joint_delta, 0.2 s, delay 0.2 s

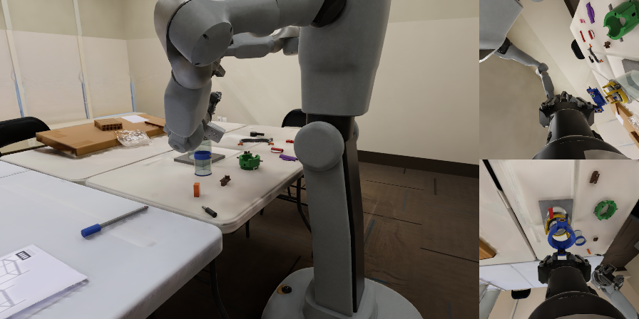R joints 14 60 -59 86 -134 42 46, 512 49 204, 1 56 -83, -100 7 3, 26. L joints 28 -19 59 -102 66 6 -59, 369 72 271, 27 -94 23, 56 -5 -83, 22. Camera -246 975 371, 49 -82 -29, -86 -51 0

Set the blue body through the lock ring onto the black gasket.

R529519463488511495490474 L500500500500500500500501
